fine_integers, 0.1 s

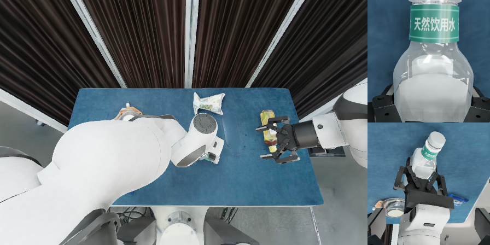R 403 -269 253, 0 70 -71, -100 0 0, 85. L 424 -68 28, 0 0 -100, -93 36 0, 56. Camera 233 -11 794, 40 1 -92, 3 -100 1
40272,-26925,25294,-17602,17631,7251,8494,42401,-6801,2843,17774,-25903,-79,5576

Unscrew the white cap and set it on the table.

40267,-26137,25298,-17613,17634,7254,8494,42268,-6416,5670,17758,-25659,206,1579
